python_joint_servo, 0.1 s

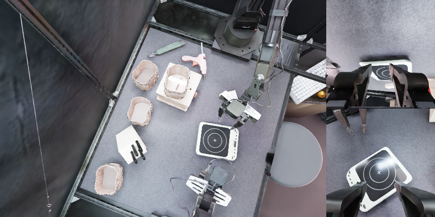R joints 16 -3 36 -53 23 83, -54 -35 136, 11 67 -74, 92 -34 -17, 47. L joints -11 -16 58 -14 14 7, -70 163 85, -17 -54 -82, 99 -11 -12, 33. Camera 135 148 914, 7 -20 -98, -94 -35 0
right.servo_j([0.277, -0.054, 0.629, -0.920, 0.396, 1.452])
right.gripper.move(0.047)
left.servo_j([-0.200, -0.286, 1.013, -0.252, 0.246, 0.120])
left.gripper.move(0.033)

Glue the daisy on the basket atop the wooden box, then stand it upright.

right.servo_j([0.285, -0.129, 0.714, -0.954, 0.451, 1.544])
right.gripper.move(0.046)
left.servo_j([-0.079, -0.273, 0.919, -0.335, 0.329, 0.263])
left.gripper.move(0.032)
